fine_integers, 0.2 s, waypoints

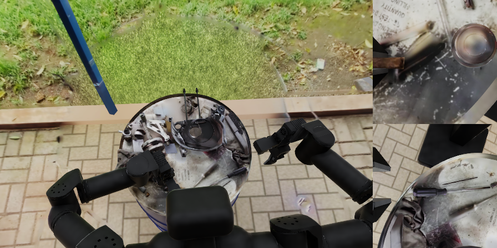R 356 -302 149, -10 29 -95, 95 32 0, 38. L 336 108 14, 0 0 -100, -44 90 0, 15. Camera -31 24 1245, 46 -2 -89, -8 -100 -2
35587,-30244,14864,-16737,-23451,-2623,3795,33563,10839,1397,7121,-30585,25,1462

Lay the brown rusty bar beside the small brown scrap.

35587,-30244,14863,-16720,-23442,-2639,3800,33478,10846,2442,7094,-30493,108,795
